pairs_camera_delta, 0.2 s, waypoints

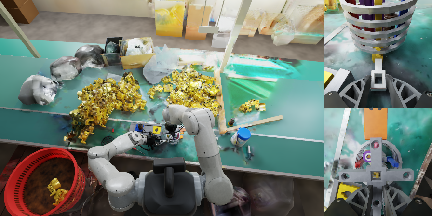R 56 171 1260, 1 54 84, 19 82 -53, 14. L -9 262 1377, 78 20 59, 20 82 -54, 22. Camera 1310, -1 -54 -84

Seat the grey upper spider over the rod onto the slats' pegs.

R: position x=-1 y=+4 z=+8 rotation rx=+0.0 ry=+0.1 rz=+0.1 grip=-14 | L: position x=+0 y=+0 z=+0 rotation rx=+0.0 ry=-0.1 rz=+0.1 grip=-22
